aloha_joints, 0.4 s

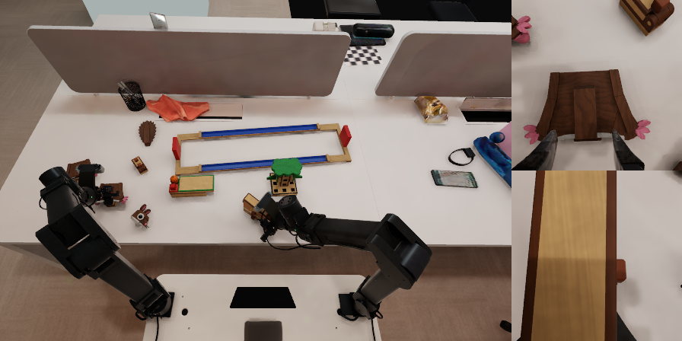R joints 44 96 40 12 -6 -7, 275 -5 26, 42 58 -70, 81 -59 0, 31. L joints 46 100 70 -35 19 37, 327 544 75, 49 3 -87, 7 -100 0, 47. Camera -93 41 915, 53 -2 -85, 0 -100 2
[0.809, 1.749, 1.216, -0.610, 0.339, 0.637, 0.54, 0.774, 1.678, 0.700, 0.201, -0.110, -0.122, 0.36]

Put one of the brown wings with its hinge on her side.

[0.791, 1.792, 1.214, -0.556, 0.331, 0.621, 0.50, 0.773, 1.678, 0.701, 0.201, -0.111, -0.123, 0.00]
